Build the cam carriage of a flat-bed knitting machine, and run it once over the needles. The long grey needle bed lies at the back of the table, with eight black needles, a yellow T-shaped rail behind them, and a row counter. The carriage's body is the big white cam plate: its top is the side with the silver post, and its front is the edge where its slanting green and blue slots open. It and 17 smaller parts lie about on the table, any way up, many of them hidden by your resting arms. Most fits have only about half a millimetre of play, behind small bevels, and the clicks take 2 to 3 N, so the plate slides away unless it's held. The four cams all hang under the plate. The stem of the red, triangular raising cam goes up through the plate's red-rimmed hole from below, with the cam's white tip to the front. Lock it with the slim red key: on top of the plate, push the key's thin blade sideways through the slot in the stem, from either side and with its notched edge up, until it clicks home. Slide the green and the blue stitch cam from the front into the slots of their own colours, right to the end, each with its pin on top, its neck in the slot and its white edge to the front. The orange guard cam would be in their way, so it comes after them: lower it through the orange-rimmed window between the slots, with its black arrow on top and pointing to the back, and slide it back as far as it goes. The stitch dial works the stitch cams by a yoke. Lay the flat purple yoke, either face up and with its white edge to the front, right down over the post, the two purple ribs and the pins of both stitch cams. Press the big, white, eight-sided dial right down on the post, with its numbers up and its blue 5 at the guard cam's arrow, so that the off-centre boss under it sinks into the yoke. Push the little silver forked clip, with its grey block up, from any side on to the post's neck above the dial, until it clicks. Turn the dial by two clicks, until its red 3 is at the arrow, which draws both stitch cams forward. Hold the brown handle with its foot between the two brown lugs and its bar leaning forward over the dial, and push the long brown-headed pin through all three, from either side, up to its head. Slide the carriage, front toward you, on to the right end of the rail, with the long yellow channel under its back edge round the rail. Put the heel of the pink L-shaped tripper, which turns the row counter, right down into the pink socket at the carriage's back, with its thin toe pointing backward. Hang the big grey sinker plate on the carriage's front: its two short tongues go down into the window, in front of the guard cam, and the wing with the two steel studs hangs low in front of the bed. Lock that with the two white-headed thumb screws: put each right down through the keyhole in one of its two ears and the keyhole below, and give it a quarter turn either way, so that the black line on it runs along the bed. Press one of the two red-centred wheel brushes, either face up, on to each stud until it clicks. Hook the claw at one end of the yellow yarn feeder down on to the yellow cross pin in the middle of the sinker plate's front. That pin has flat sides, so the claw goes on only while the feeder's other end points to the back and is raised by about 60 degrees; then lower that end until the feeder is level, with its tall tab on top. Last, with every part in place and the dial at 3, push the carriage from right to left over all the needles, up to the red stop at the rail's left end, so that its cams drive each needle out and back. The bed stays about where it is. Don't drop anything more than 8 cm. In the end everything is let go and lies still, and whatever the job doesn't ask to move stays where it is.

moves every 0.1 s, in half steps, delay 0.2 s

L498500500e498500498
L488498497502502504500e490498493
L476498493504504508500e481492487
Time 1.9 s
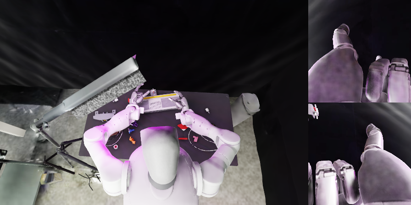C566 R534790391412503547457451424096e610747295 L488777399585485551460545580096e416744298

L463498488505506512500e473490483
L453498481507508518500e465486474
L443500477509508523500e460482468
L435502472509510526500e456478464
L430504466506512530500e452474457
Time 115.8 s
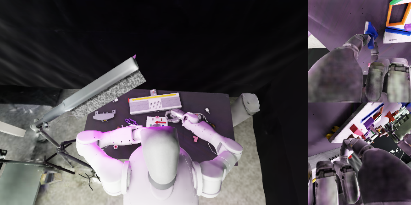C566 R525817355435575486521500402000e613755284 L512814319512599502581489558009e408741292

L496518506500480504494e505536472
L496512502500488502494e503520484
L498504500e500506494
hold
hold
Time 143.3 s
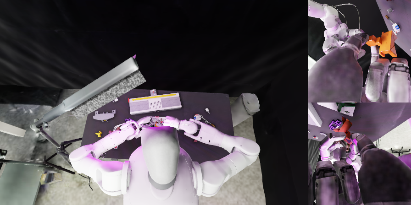C566 R513783329454586523576551460027e626735282 L511786329590528467527523593015e400750272

R496506502
R496506502e497492510
Re497490510
R498502502
R496504502
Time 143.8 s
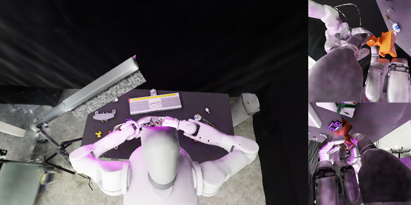C566 R512785329454586523576551460027e625735283 L511786329590528467527523593015e400750272

R496504502
R496506500
R496506500
R496506502
R496504502
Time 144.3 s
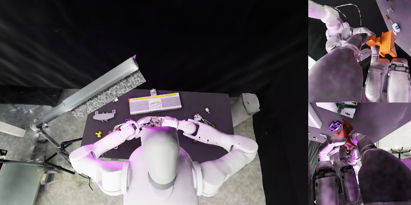C566 R512786330454586523576551460027e624735284 L511786329590528467527523593015e400750272

R498502500500500500472
R498502500500500500472e500492506
R500500500500500500493e500492506
R500500500500500500493
R500500500500500500493
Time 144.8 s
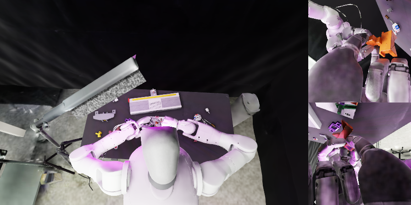C566 R511787330454586523576551460010e624735285 L511786330590528467527523594015e400750272

hold
hold
hold
hold
L500500500500500500523
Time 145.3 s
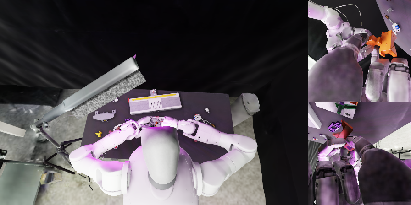C566 R511787330454586523576551460010e624735285 L511786330590528467527523593015e400750272

L500500500500500500523
L500500500500500500517
hold
hold
hold
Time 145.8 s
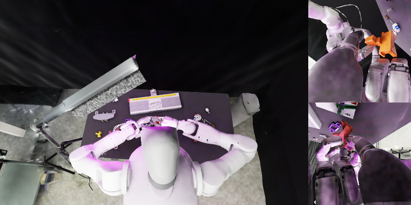C566 R511787330455586523576551460010e624735285 L511786330590528467527523593033e400749272

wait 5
L479496509e492490498
L441482525e476468491
L430476528e475464487
L463488514e486480491
L492498502
hold
